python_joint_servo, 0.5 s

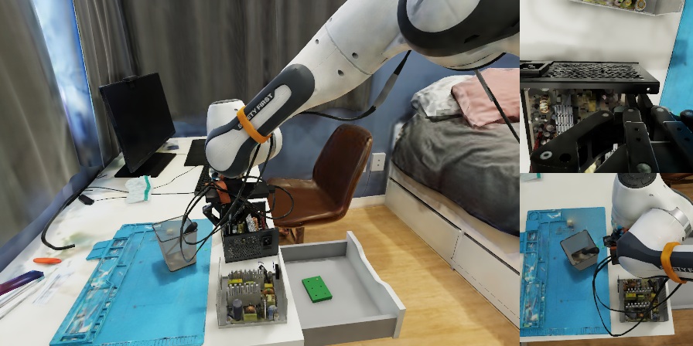R joints 7 39 17 -97 -12 135 42, 628 262 80, -1 4 -100, 21 98 4, 4. Camera -1 456 535, 83 -38 -40, -43 -90 -2
arm.servo_j([0.127, 0.679, 0.290, -1.692, -0.212, 2.364, 0.726])
arm.gripper.move(0.004)

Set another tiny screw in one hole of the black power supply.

arm.servo_j([0.141, 0.745, 0.271, -1.671, -0.221, 2.432, 0.747])
arm.gripper.move(0.000)
